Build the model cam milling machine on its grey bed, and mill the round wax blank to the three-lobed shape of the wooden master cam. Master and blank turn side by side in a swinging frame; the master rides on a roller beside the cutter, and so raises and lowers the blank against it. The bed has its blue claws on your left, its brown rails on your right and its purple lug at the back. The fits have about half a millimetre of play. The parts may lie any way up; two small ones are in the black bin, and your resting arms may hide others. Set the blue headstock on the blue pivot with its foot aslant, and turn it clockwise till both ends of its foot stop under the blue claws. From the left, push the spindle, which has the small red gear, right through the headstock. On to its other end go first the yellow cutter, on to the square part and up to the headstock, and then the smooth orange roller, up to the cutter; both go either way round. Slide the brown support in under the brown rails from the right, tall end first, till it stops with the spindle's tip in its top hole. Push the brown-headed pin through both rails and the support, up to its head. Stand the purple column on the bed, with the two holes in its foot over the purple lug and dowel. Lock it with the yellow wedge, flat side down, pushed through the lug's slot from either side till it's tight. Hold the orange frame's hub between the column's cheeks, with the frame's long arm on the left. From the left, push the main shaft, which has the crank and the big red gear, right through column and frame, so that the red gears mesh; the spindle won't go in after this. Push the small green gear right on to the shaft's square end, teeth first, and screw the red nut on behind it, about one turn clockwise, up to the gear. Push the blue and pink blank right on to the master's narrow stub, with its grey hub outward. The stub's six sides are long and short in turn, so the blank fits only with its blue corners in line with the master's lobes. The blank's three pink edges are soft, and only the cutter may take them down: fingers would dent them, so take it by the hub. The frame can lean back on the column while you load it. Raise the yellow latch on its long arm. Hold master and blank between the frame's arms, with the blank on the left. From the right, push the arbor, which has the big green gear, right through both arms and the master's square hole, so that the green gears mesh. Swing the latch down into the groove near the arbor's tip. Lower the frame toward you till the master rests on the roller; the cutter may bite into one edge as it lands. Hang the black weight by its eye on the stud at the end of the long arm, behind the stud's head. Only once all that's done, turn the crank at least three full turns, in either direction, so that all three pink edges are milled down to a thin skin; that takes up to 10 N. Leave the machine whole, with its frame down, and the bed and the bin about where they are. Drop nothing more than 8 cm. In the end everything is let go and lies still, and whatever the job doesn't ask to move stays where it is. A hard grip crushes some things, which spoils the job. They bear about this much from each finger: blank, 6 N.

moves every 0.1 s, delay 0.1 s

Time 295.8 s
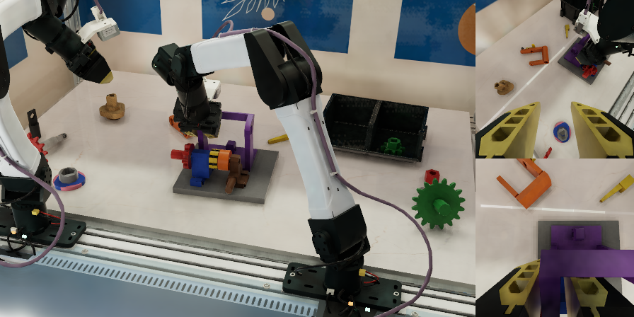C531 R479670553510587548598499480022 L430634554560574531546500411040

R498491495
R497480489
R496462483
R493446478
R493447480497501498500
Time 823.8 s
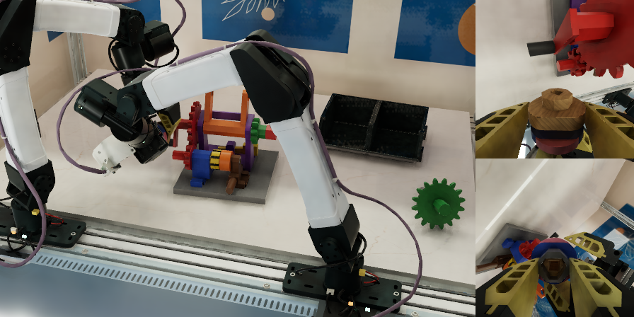C531 R453657526503560580437440549038 L456659532526595484593471476068

L499500497
L499500498
L499500498
L499500498
L499500498
L500500498
L500500498
R499504500499500500500 L499500498
R499508500498499500500 L499500498
R499511500497499499500 L499500498
R500514501496500499500 L500500498
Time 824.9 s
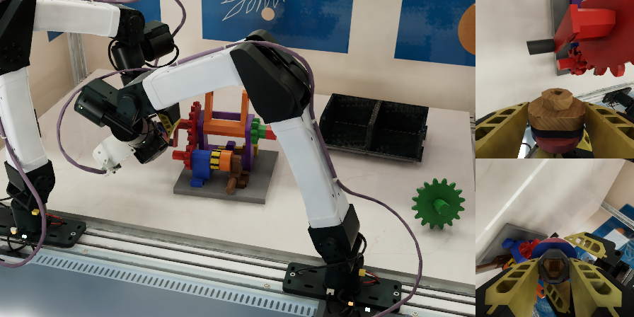C531 R453657526503560580437440548038 L456659532526595484593471476068

R499514503497500500500 L499500498
R499513505 L499500498
R502510507498501500500 L499500498
R506507508500503498500 L500500497
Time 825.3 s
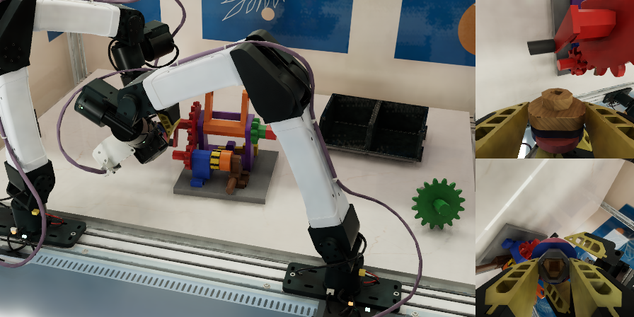C531 R452657526503560580437439548038 L456659532526595484593471476068

R509512505498503496500 L500500497
R512517503496502494500 L500500497
R508519502495501495500 L500500497
R505522500494500496500 L500500497
R505518502496501497500 L500500497
R505514504497502498500 L500500497
R503514502497501498500 L500500497
R500513500497500499500 L500500497
R498513498496499500500 L500500497
R497513497496499500500 L500500497
R496510496496499500500 L500500497
R496508495497499500500 L500500497
R496508496497499500500 L500500497
R496508496497499501500 L500500497
R496508496497499501500 L500500497
R496508496497499501500 L500500497
R496508496497499501500 L500500497
R496508496497499501500 L500500497
R496508496497499501500 L500500497
R496508496497499501500 L500500497
R497506497498499500500 L500500498
R498503498499499500500 L500500499500500500490
R500501500500500500500 L500500500
R500500500
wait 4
R500500500500500500511
R500500500500500500511
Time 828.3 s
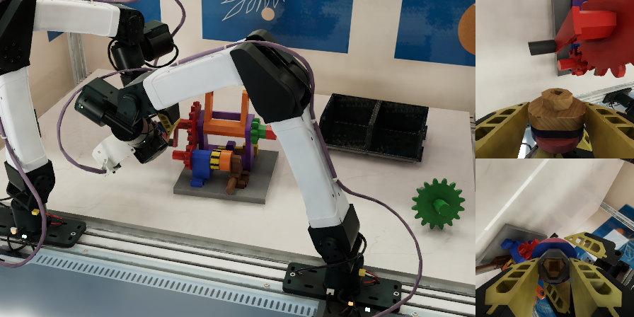C531 R452657526503560580437440548040 L456659532525595484593471476068

R500500500500500500507
L502499499
L502499499
L502499499
L502499499
L502499499
L502499499
L502499499
L502499499
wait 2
R502493488499501500500
R505487477499502499500
R517484471498505500500
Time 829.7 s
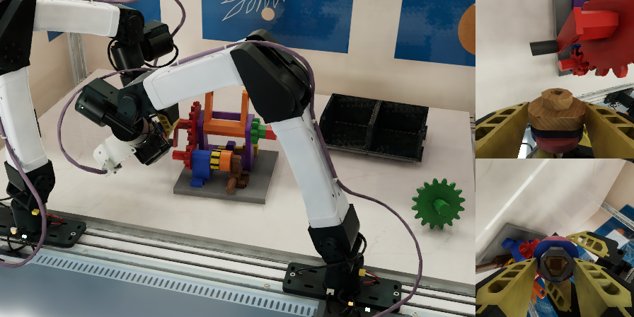C531 R454656525504561579437440549048 L456659532525595483593471476068

R527484467498508501500 L501500502
R532488467497509502500 L503500508504500499490
R536490471498511505500 L505500511505500498490
R539490474499512508500 L504501512506500498490
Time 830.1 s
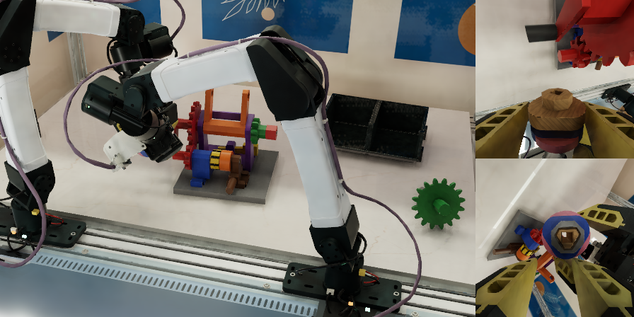C531 R462652519509562578443439555048 L456658529525594478593471478068

R545488478499514508500 L502502513507501499490
R541491479499514509500 L503496512507503500490
R539496480498514509500 L504489510507505500490
R538501480497514508500 L506484509506506501490
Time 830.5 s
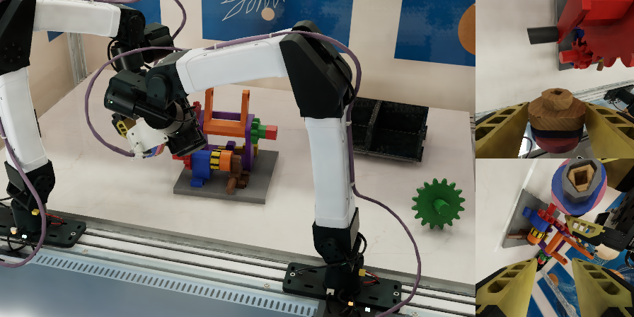C531 R478646515516560578459432561048 L455658530523596482593473476068

R540504481495514508500 L506483505506508503490
R540506482494515509500 L504488500505510505490
R536509483493513508500 L503493497504511506490
R532515491490512508500 L503493497505512507490
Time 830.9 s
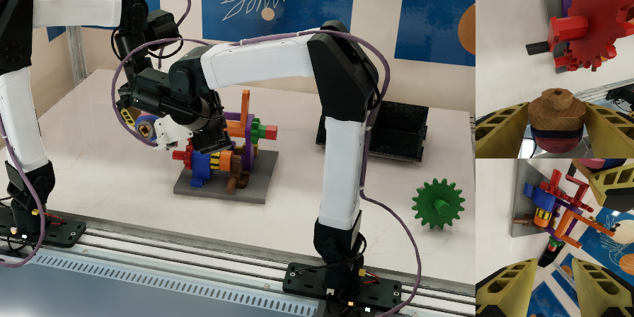C531 R493644514524561575476429566048 L457653532520597487591476466068

R530520499487512508500 L505492498508513508490
R524522502486510507500 L506492499508513507490
R521523501486509508500 L506492500508513507490
R519524500485507509500 L505493501509513507490
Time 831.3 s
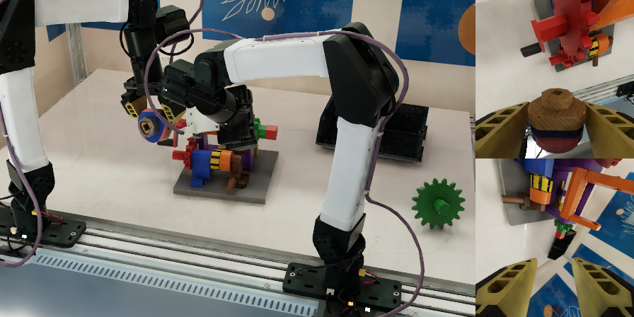C531 R505646517534566568490431572048 L459650530514599491588483455068

R520524501485507509500 L506493501509513507490
R520523500486506511500 L507493501510513507490
R519523499486506512500 L508493502511513507490
R517523498486505512500 L507494503511513507490
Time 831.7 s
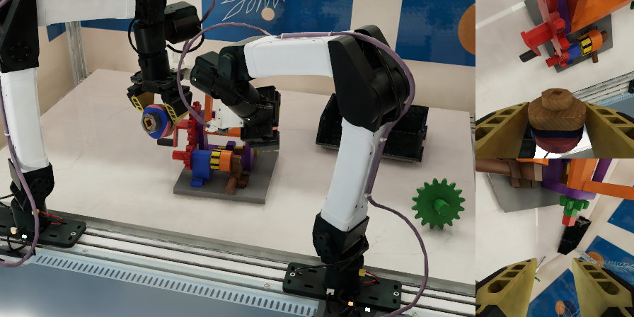C531 R520650520541572556506437578048 L462647529509600498581492442068

R516522498487505513500 L508494503511513507490
R516523497488505514500 L508494503512514507490
R514522497489504515500 L508494504512513506490
R514520496491505516500 L509494504513513506490
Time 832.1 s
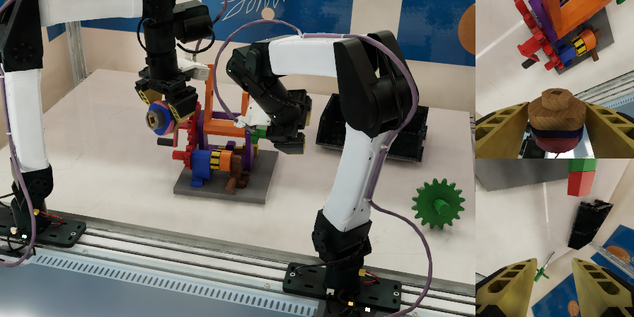C531 R534654520544579543523444580048 L465645528504600507573502431068

R514520495492505517500 L510494505513513506490
R511520495493504517500 L510494506513512506490
R511519495494504518500 L513494507514513504490
R511519495495504519500 L515493508515513503490
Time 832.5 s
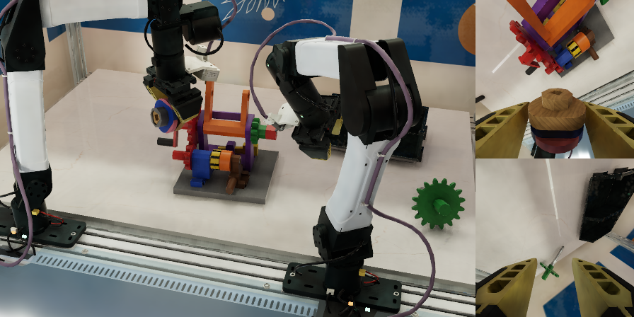C531 R548658518542585531542451577048 L468643528502598519561514422068

R508518496497503519500 L516493509515512502490
R508517494499503519500 L520492509516513501490
R508516494500503520500 L522492510517513501490
R505515496501502519500 L522492510516512500490
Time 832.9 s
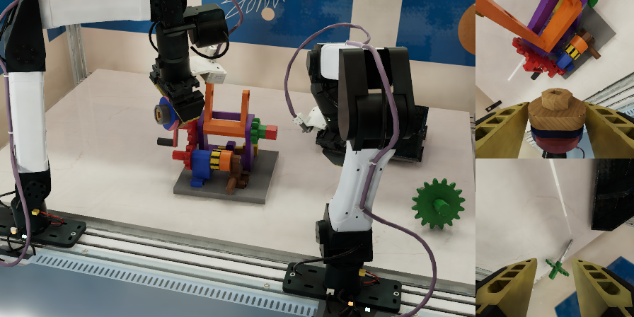C531 R561662513538590523559458569048 L470642527500596529549525416068

R506514496503502519500 L522494511516512500490
R506514495506503520500 L521495511517513501490
R504512497506502518500 L519497510516512501490
R504511498509502518500 L519495509517513500490
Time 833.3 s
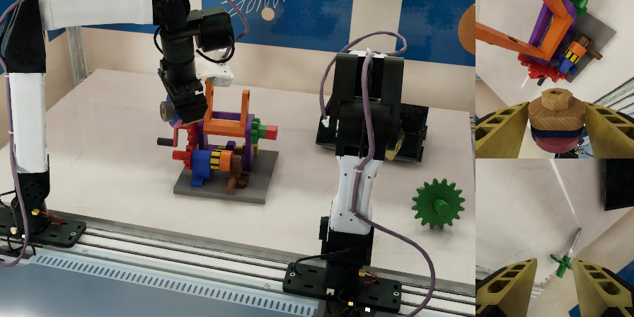C531 R570664507533593519571462559048 L473641527502592538538535414068

R505511498511502518500 L518493509518513499490
R503510499511501516500 L515493509516511499490
R503507499513501515500 L516489509517512498490
R505506499516501514500 L517484510519513496490
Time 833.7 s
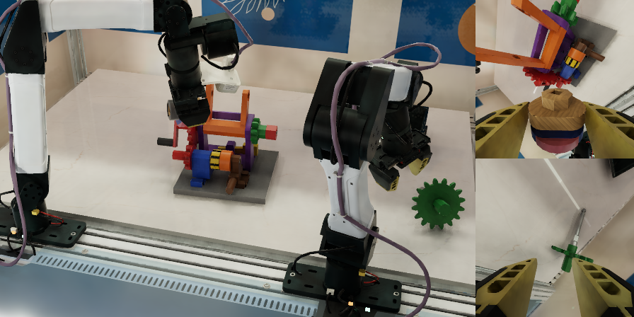C531 R579667499527594520583467544048 L476640527506587549524546415068

R503505502515500513500 L515484509517512495490
R503504501517500511500 L517482509518513494490
R505503501519501510500 L519481510519513493490
R503502503518500508500 L518482509518511493490
